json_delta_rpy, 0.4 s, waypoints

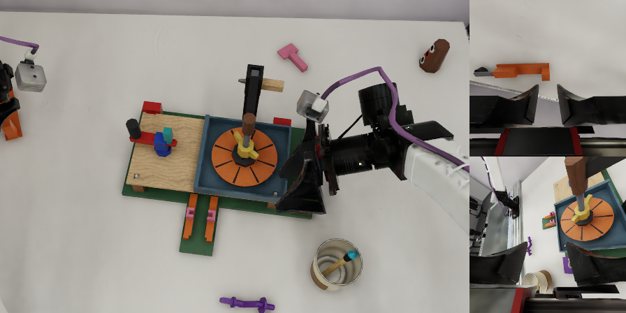R 293 -91 139, -3 93 -36, 84 -17 -51, 89. L 449 433 66, 8 -25 -97, -94 -35 1, 43. Camera -12 22 863, 44 -4 -90, -1 -100 4

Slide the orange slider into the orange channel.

{"right": {"position": {"x": 0.8, "y": 0.2, "z": 0.2}, "rotation": {"roll": 0.1, "pitch": -0.3, "yaw": 0.0}, "grip": 1.00}, "left": {"position": {"x": 6.4, "y": -10.7, "z": -41.4}, "rotation": {"roll": 0.4, "pitch": -0.8, "yaw": -0.5}, "grip": 0.46}}
